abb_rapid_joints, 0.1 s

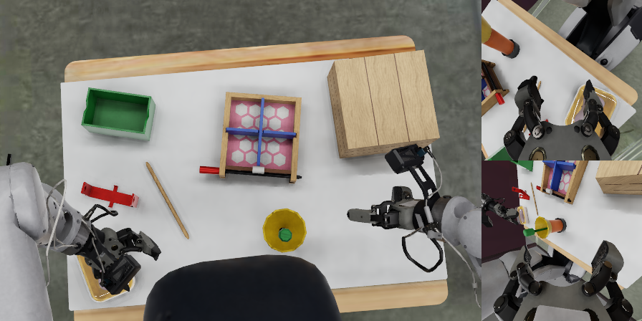R joints -120 -32 105 -119 -1 -4 56, 279 -253 190, 26 63 -73, 22 -77 -60, 120. L joints -8 -81 97 -87 51 20 56, 199 185 97, -42 -65 -63, -70 68 -23, 83. Camera 186 -9 1345, 17 -1 -99, -8 -100 0
T_ROB_R: MoveAbsJ [-119.7,-32.4,104.9,-118.5,-0.6,-4.3,56.0], vmax, fine, tool0;
T_ROB_R: g_MoveTo 119.5;
T_ROB_L: MoveAbsJ [-7.9,-81.3,96.8,-86.6,51.3,19.8,56.3], vmax, fine, tool0;
T_ROB_L: g_MoveTo 83.2;

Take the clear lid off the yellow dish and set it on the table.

T_ROB_R: g_MoveTo 120.6;
T_ROB_L: MoveAbsJ [-9.1,-85.3,100.2,-86.1,55.3,19.3,53.7], vmax, fine, tool0;
T_ROB_L: g_MoveTo 97.7;
